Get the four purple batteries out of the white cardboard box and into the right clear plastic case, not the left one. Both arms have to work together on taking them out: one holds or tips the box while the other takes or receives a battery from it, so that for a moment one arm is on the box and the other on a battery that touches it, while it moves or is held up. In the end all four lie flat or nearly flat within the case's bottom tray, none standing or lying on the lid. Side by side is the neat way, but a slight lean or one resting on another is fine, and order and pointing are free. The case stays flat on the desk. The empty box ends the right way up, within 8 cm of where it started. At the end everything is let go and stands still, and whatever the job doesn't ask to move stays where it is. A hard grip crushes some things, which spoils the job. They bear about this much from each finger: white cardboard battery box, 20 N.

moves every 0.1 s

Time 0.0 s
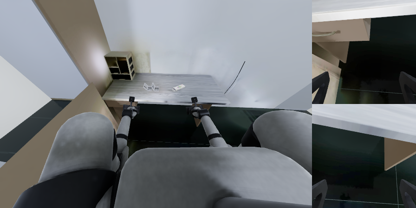C546 R587656390511564576598480502089e578604272 L447654390486563577598519502089e459604271

R498500499499498500500 L501499498 B500500499
R496501498499495500500 L503498498
R491499496498490500500 L507497494498501500500
R486499494496485501500 L508498489497502499500
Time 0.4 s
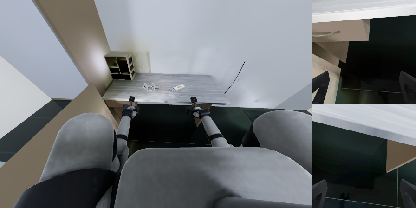C546 R585655389504565576597481511090e581603271 L448652389487563577598519502089e459605270

R484498493495482500500 L511495487497503499500
R484499491494481500500 L513496485496503499500e503506487
R482496492494480499500 L515496484496503499500e505506487
R483493494495480499500 L514496484497502499500
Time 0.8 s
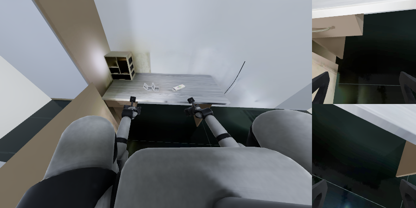C546 R577655386485571569591483538090e590600270 L452649383490566574598517498089e459607265

R483494494495480499500 L513495485497502499500
R484495493495480498500 L514496485497503498500
R483494493496480498500 L513496484497503498500
R483492495497480498500 L514496484496503498500
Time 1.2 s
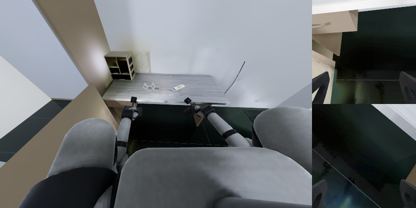C546 R569654382469576557577485562090e597593272 L456646378493569572599515495089e459608261

R484492495496479497500 L516496484496503498500
R484494494496479497500 L516495485496503498500
R486494494496480497500 L515496484496503499500
R487497492496481496500 L514496485497503499500
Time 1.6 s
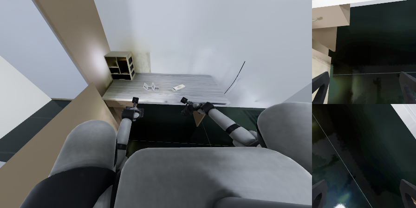C546 R561652380457580543556487581090e601587277 L461643372496572569599513491089e459608258

R485497492496481496500 L514495485497503498500
R485496493496480496500 L513495484496502498500
R485495493496480496500 L515495484496503498500
R486495494496481495500 L515495485497503498500
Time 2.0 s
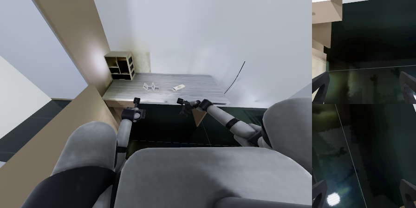C546 R554650376453584526532489594090e602582282 L466640366500575567599510488089e459609255

R485495493497481495500 L513495484497502499500
R485495493497481496500 L513495484496502499500
R482495493497480496500 L514495484496503498500
R483496493497480495500 L513495485497502498500
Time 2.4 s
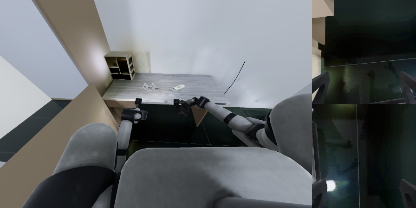C546 R548649373453588510505491599090e600578287 L471638360504577563599507485089e459609253

R482495493497480495500 L514495485497502498500
R483495493497481495500 L514495484496502499500
R483495493498481495500 L512493485497502499500
R483496492498481495500 L513493485497502498500
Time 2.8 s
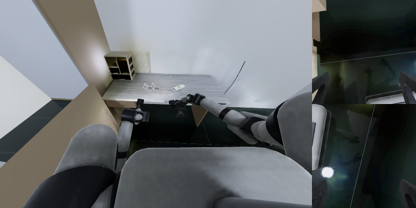C546 R541647371458591498482494598090e597575292 L475635355507579560598505482089e460610251

R484496492499482495500 L512495486497502498500
R487497494499485495500 L511496488497502499500
R491497495499487496500 L509496491
R496499497499493497500 L506498495
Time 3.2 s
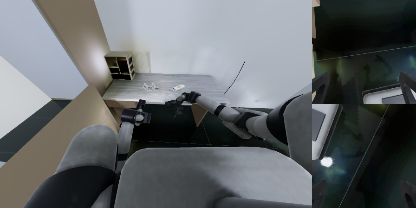C546 R535646369464593489461496592090e593573296 L479633350509581557598503480089e460610250

R498500497499494497500 L505499495499500499500
R498501495499493497500 L505499494
R496500495499492497500 L504498494498501499500
R495499495499492497500 L501498495
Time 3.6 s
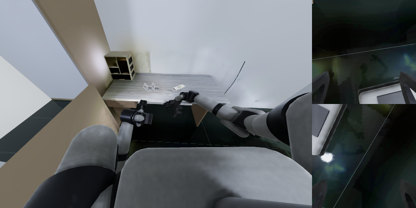C546 R532646368468594486453497588090e591572298 L482633347513582556598499479089e460610249

R498499497499495498500 L500498497
R499500497499495498500 L500498498
R500501496499495498500 L500497498
R500501497499496498500 L499498500
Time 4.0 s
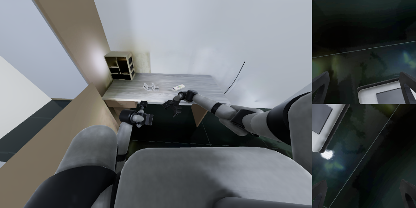C546 R531645367470594484448498585090e590572299 L483632345513583554598499478089e458609249

R501501498e499494504 L499499502
R503501498e500494503 L498499502
R502500499 L498499502
R502499500 L498500502
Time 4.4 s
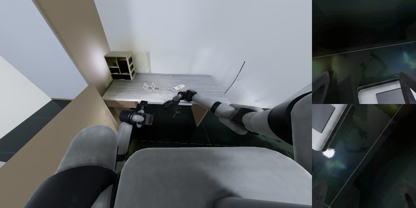C546 R531645366472594483446500584090e589571299 L483632346513583555598499478089e458609249

R502500499 L498500502
R502501499
hold
hold
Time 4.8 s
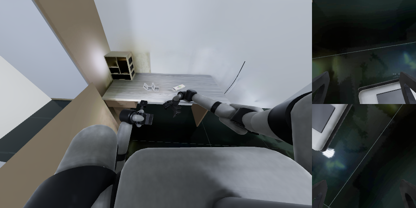C546 R531645366472594483446499584090e589571300 L483632346512583555598500479089e458609250

B505498500
B509496500
B514494500
B517492500
B518492500
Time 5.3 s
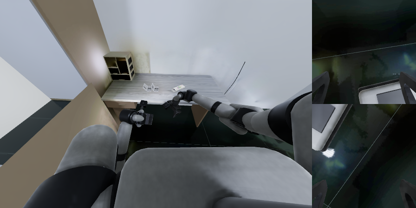C546 R526645363472594482446500584090e584571297 L477632343512583555598500479089e453609246

B518492500
B518492500
B517492500
B517492500
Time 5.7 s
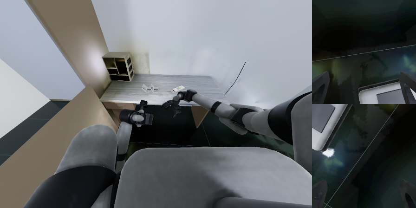C547 R530646361472594482446499584090e588571294 L481633340512583555598500479089e457610243

B517492500
B518492500
B518492500
B518492500
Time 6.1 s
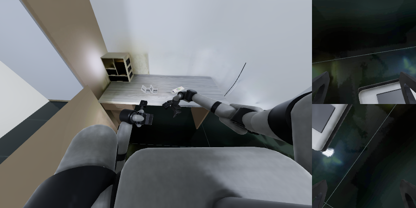C546 R527646361472594483446499584090e585571293 L479632340512583555598500478089e454610244

B518492500
B518492500
B518492500
B518491500
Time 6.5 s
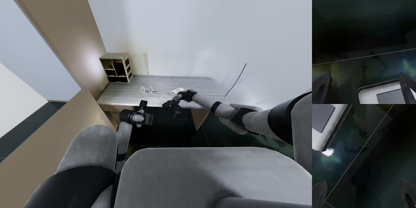C546 R525640362472594483447499585090e583566295 L477627342513583555598500478089e451604246

B518491500
B518491500
B518492500
B518492500
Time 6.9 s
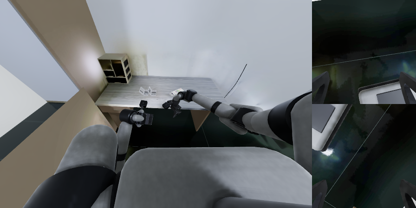C546 R531649365472594482446499584090e589574298 L482635345512583555598500479089e458613248

B517492500
B517492500
B517492500
B518492500
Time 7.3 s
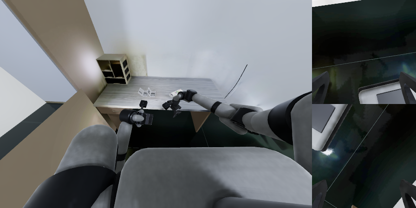C546 R527643361471594483448499585090e584568293 L479630342513583555597500477089e452607245

B518492500
B518492500
B518492500
B518492500
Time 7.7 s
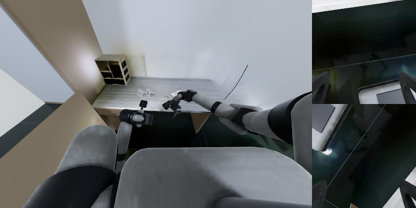C546 R527647365472594482445499584090e586572299 L479634344511583555598500480089e456611247

B518492500
B518492500
B518492500
B517492500
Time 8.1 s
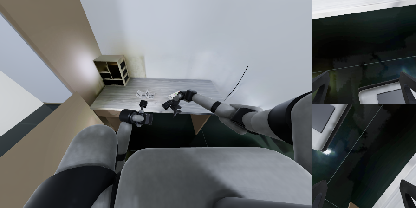C546 R527644364472594482446499584090e585569297 L479630343512583555598500479089e454608246

B517492500
B517492500
B518492500
B518492500
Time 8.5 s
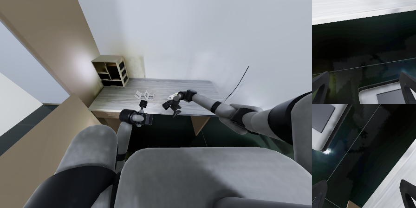C546 R529645363472594482446499584090e587570296 L481631342512583555598500479089e456609246

B518492500
B518491500
B518491500
B518492500
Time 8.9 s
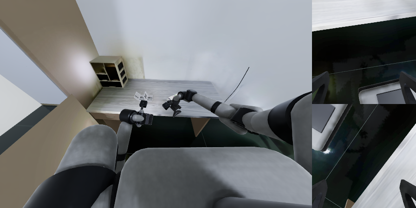C545 R531645361472594483446499584090e589570294 L483631341512583555598500479089e458609244

B518492500
B518492500
B518492500
B518492500
